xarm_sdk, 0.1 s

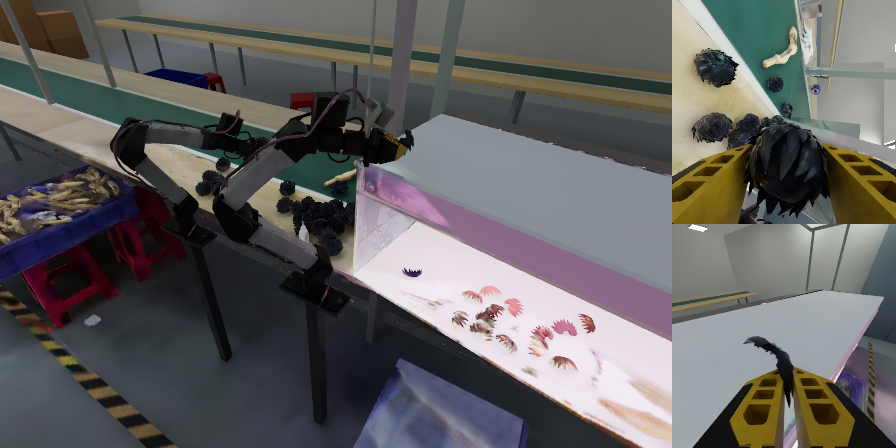R 130 -449 464, 57 -81 -15, -81 -58 3, 6. L 319 131 208, 69 -55 -47, 39 -25 88, 62. Camera -605 -729 825, 68 42 -60, 53 -85 0
right.set_servo_cartesian([129.5, -449.3, 464.0, 169.8, -81.3, -44.4])
right.set_gripper_position(52)
left.set_servo_cartesian([319.3, 131.0, 208.1, 117.9, 2.4, 52.6])
left.set_gripper_position(559)

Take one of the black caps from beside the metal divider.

right.set_servo_cartesian([165.0, -421.4, 463.9, 143.2, -77.7, -6.1])
right.set_gripper_position(18)
left.set_servo_cartesian([317.6, 157.9, 214.7, 113.4, 15.4, 55.4])
left.set_gripper_position(458)
